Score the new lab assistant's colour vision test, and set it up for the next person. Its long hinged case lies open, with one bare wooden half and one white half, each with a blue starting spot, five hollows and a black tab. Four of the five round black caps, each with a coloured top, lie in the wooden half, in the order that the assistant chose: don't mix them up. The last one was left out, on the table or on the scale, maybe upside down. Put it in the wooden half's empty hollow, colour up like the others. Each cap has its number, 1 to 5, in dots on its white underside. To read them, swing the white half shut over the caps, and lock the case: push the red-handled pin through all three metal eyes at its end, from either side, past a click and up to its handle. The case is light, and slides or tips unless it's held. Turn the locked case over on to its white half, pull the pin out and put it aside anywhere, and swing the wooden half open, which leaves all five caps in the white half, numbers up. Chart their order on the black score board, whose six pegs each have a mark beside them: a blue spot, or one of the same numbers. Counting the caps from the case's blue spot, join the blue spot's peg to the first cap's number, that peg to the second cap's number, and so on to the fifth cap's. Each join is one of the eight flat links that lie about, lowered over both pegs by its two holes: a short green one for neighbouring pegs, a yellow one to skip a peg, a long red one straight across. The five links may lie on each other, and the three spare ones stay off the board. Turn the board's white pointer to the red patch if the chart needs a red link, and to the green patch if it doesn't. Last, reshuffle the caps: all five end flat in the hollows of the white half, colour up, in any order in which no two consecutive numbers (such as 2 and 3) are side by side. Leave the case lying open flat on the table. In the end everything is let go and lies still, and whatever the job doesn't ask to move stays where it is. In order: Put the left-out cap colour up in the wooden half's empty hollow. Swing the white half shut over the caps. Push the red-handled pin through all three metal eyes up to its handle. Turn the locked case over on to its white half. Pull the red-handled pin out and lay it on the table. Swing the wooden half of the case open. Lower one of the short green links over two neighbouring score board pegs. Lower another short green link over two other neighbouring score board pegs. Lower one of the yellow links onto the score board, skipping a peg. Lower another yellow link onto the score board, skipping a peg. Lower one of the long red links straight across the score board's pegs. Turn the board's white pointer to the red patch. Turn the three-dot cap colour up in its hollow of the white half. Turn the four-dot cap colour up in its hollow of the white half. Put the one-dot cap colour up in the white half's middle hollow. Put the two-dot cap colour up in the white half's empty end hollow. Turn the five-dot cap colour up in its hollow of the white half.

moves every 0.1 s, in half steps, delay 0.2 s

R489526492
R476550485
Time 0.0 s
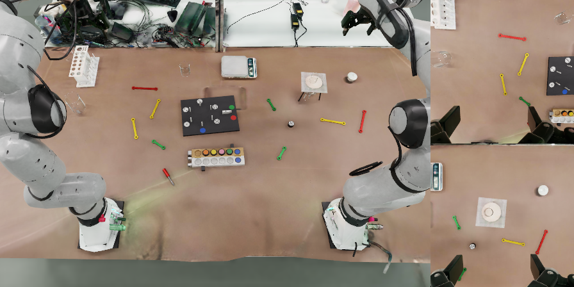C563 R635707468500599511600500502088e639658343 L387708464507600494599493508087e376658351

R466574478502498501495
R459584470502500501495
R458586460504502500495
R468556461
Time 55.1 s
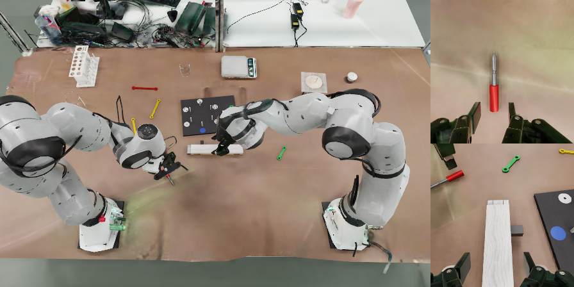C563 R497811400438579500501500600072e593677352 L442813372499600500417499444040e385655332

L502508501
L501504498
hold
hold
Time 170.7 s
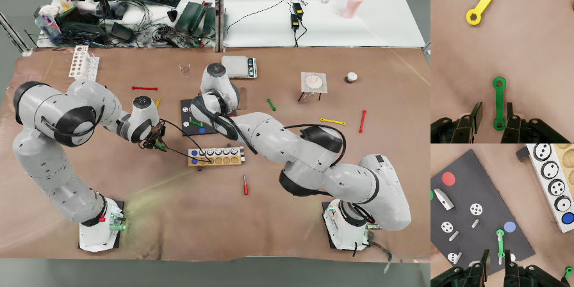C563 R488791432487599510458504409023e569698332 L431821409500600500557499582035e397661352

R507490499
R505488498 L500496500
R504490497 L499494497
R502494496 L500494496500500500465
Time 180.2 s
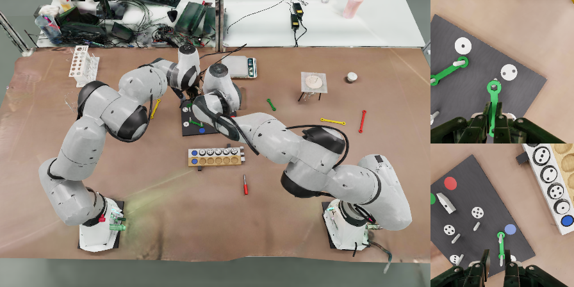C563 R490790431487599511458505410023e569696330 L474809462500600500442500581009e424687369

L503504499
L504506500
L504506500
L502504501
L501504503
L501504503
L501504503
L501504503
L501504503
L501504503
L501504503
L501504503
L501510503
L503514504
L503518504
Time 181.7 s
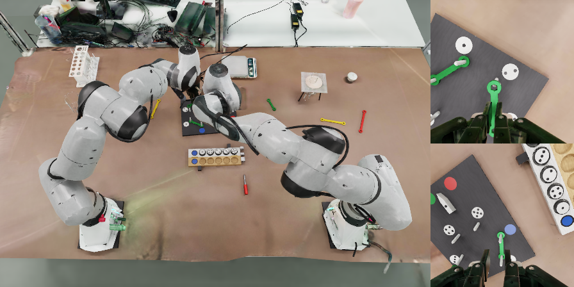C563 R490790431487599511458505410023e569696330 L474809462500600500442500582009e424687369

L503516504
L503510504e516512495
L502504501e516508490
hold
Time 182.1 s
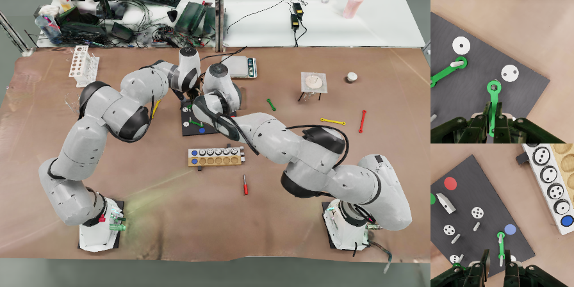C563 R490790431487599511458505410023e569696330 L474812462500600500442500582009e424688370

hold
hold
hold
hold
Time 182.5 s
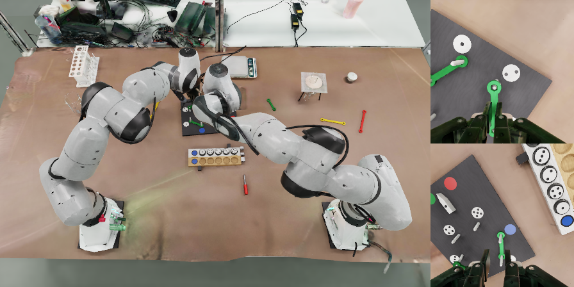C563 R490790431487599511458505410023e569696330 L474812462501600500441501581009e425689369

hold
hold
hold
hold
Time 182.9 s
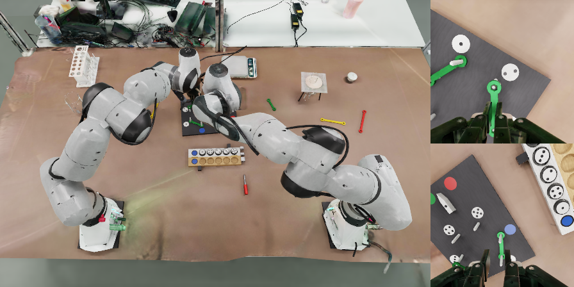C563 R490790431487599511458505410023e569696330 L474812462500600500442500581009e426689369

hold
hold
L503508504
L505516507
L503526506
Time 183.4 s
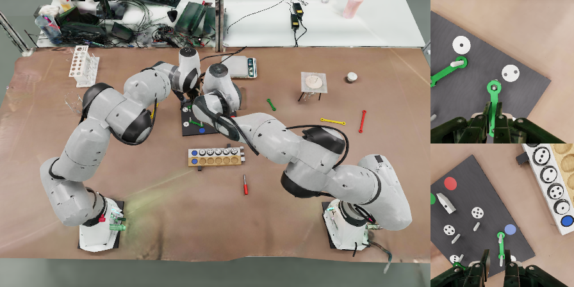C563 R490790431487599511458505410023e569696330 L474812462500600500442500581009e426689369

L502534505
L502536505
L502538505
L500528504
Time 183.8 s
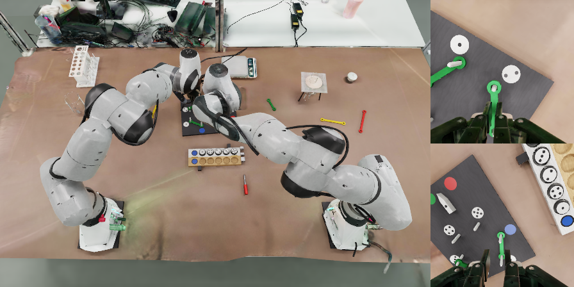C563 R490790431487599511458505410023e569696330 L474815461499600499442500582009e427691369

L500518504
L500508504e506504497
L503504504e505502496
L500502504504500497514
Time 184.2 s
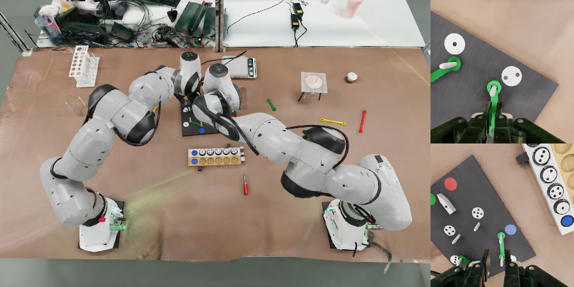C563 R490790431487599511458505410023e569696330 L474819461499600499442501581009e429693370

L501502503503500499513
L501502503503500499513
L501502503503500499505
hold
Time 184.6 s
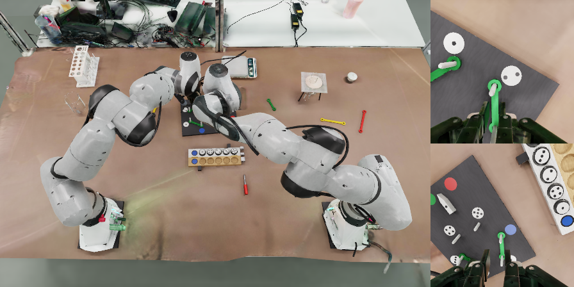C563 R490790431487599511458505410023e569696330 L474819462500600499442501582019e429693370

hold
hold
hold
L497500496
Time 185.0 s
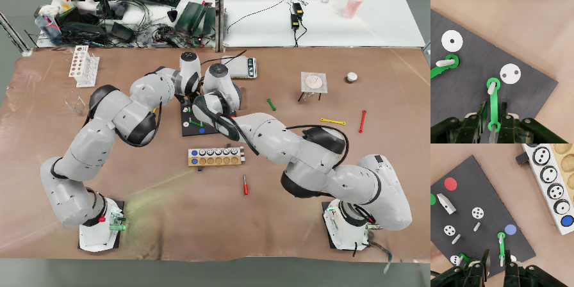C563 R490790431487599511458505410023e569696330 L474819462500600500442500582022e429693370

L497498496
L497498496
L499484497
L499468497
L499428497
L500390496
L486384488496516500500
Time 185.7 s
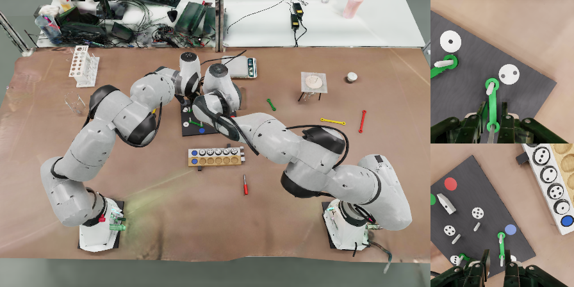C563 R490790431487599511458505410023e569696330 L474818463500600501442499582022e429693369

L473394483496530500500
L455432483496544503500
L441466483499550506500
L437488483498554508500
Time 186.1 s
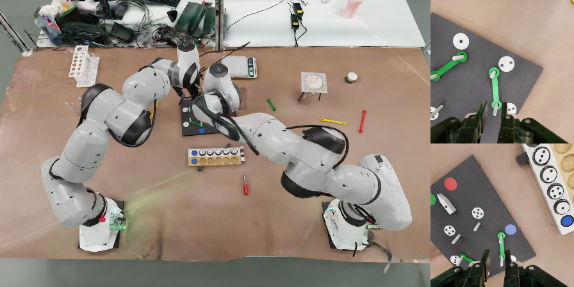C563 R490790431487599511458505410023e569696330 L475804463503600501449501586022e426687366

L439496486499556506500
L445494489500556504500
L448490491501558503500
L451486490501558503500
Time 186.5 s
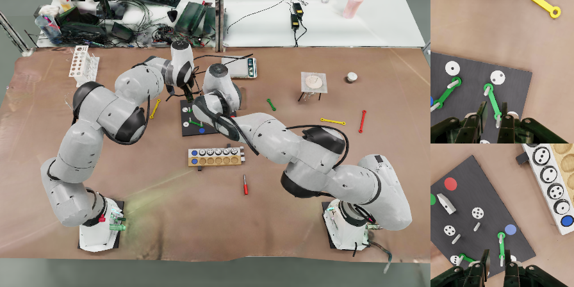C563 R490790431487599511458505410023e569696330 L467803462502600500474501596022e422683365

L451484490501558503500
L451484490501556503500
L451484490501556503500
L453486491501558503500
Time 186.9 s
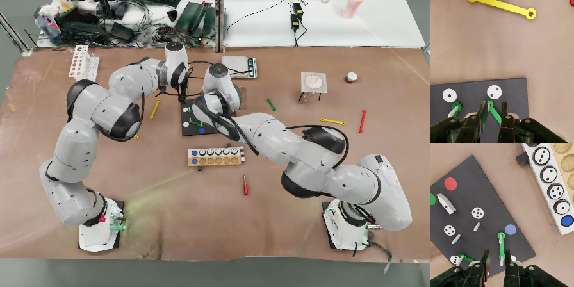C563 R490790431487599511458505410023e569696330 L461804461501600499502501600022e419680366

L453484491501558503500
L453484491504558502505
L452484493504558502505
L453484491504558502506
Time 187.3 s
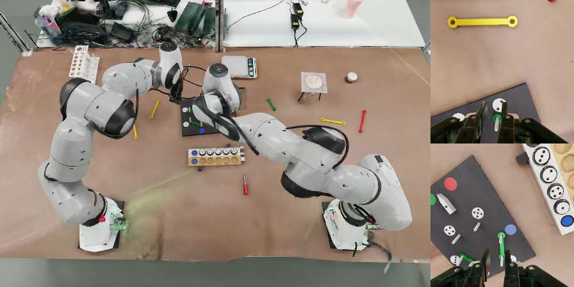C563 R490790431487599511458505410023e569696330 L454805461501600499530501595022e415678366

L453484491501558503500
L453482491501558503500
L454482494501558503500
L454482494504558502500
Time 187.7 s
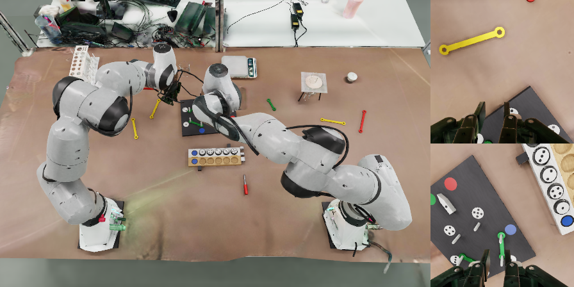C563 R490790431487599511458505410023e569696330 L448805460501600499556500583028e412675367

L454482494504558502500
L454482494504558502500
L455482492504558502500
L455482495504558502500
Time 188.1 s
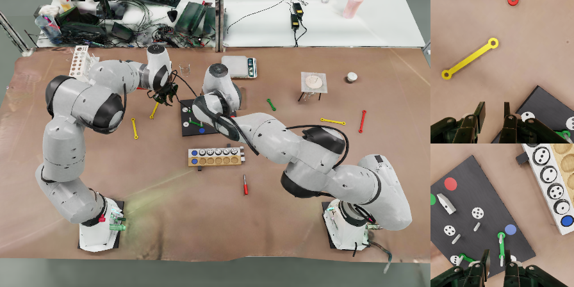C563 R490790431487599511458505410023e569696330 L442806460501600499577500564028e408674367

L455482495504558502500
L455482495503558504500
L455480495503558504500
L455480495504558502500
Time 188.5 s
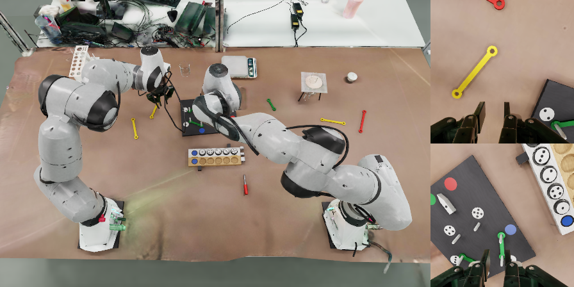C563 R490790431487599511458505410023e569696330 L435806459501600499592499539028e404672367

L455480495504558502500
L455480495504558502505
L455480495504558502505
L456490497504558502505
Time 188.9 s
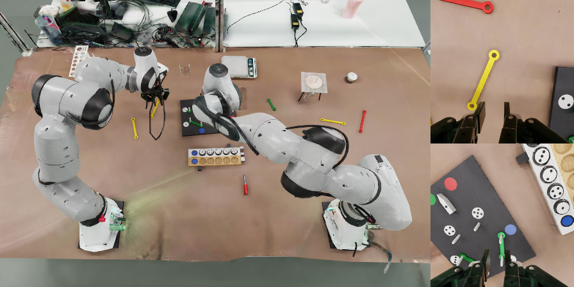C563 R490790431487599511458505410023e569696330 L429807459501600499599499512028e401670367

L456498497504558502500
L468496497503542504500
L480502499503528504500
L493504501504516505500
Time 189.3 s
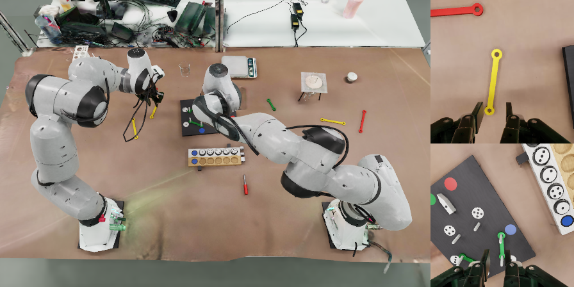C563 R490790431487599511458505410023e569696330 L423808458501600498599498485033e398669367

L498508504505512503500
L497510505504508502500
L496512507503508504500
L494514511503508504500
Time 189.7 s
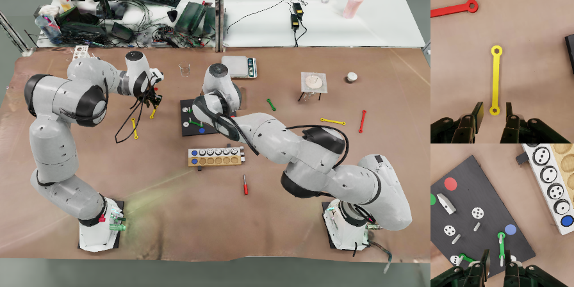C563 R490790431487599511458505410023e569696330 L421811457501600499597499478033e397670368

L496516512503508504500
L498516512503506504500
L498510512503506504500
L500504513504506502500
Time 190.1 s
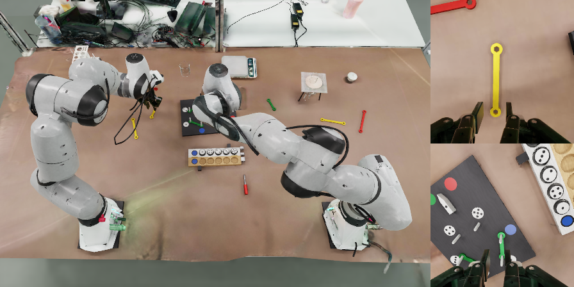C563 R490790431487599511458505410023e569696330 L421813456501600499597499476033e397670369

L500498513
L501494512
L501494512
L502494510
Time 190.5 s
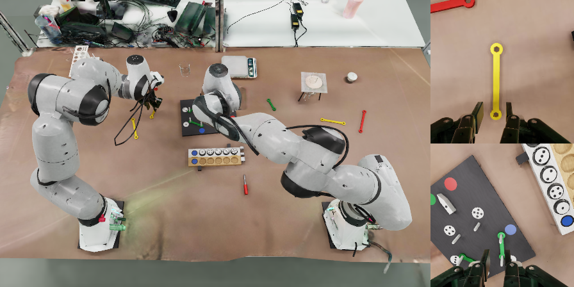C563 R490790431487599511458505410023e569696330 L420815457501600499597499475033e398671370

L500494509
L498494508
L501492507
L502492505
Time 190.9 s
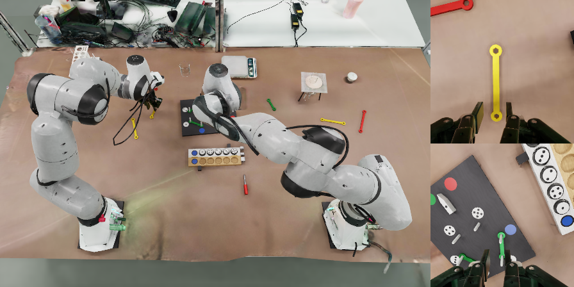C563 R490790431487599511458505410023e569696330 L420815457500600500596500473033e397671370

L504494502
L503496499
hold
L499498497
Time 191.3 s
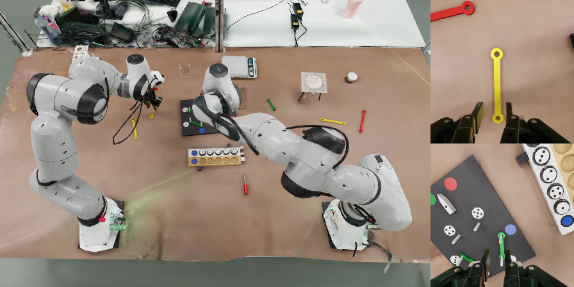C563 R490790431487599511458505410023e569696330 L421814458500600501596500473033e396671370

L499498497
L499498497
L499498497
hold
hold
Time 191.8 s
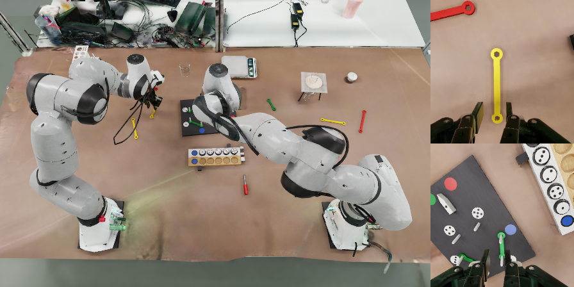C563 R490790431487599511458505410023e569696330 L421814458500600501596500473033e396671370

hold
R515476492 L499508497
R532452485 L499516497
R541438478 L499522497
